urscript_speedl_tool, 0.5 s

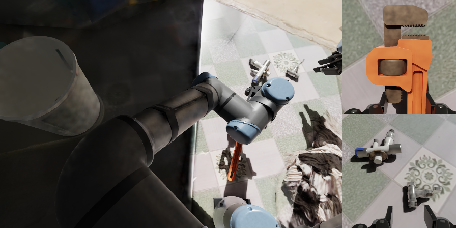R 602 688 477, -39 87 31, 62 0 78, 45. L 267 758 239, -1 100 0, 94 1 -34, 51. Camera 828, -1 93 36, 100 2 0

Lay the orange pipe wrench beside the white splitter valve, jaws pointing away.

speedl(in_tool([0.000, 0.000, 0.000, 0.00, 0.00, 0.00]), a=5) # right
rq_move(126) # right
speedl(in_tool([0.172, -0.074, -0.052, 0.00, 0.00, -0.13]), a=5) # left
rq_move(222) # left
